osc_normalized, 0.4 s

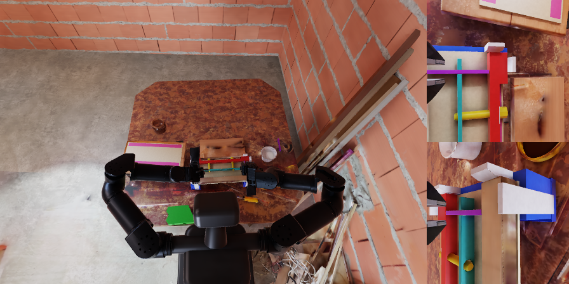R 438 -193 129, 64 1 -77, -1 100 0, 17. L 390 86 131, 34 1 -94, 2 -100 0, 17. Camera -90 4 1328, 49 -1 -87, -4 -100 -1

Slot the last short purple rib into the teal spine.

[0.113, 0.000, 0.022, 0.002, -0.053, 0.026, 0.66, 0.000, 0.000, 0.000, 0.000, 0.000, 0.000, 0.65]
